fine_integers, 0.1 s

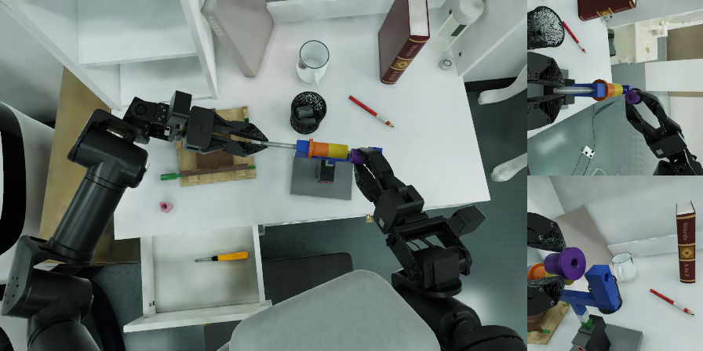R 368 -171 266, 84 23 -49, -52 11 -84, 30. L 429 20 230, -20 -92 -34, -98 21 0, 10. Camera 201 41 1003, 20 -2 -98, -10 -99 0
36793,-17105,26641,-15336,15047,-6316,2952,42942,1972,22956,12717,-15745,8946,966

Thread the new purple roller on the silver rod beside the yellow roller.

36979,-17071,26363,-15303,15172,-6300,0,42929,1998,22963,12717,-15746,8945,0
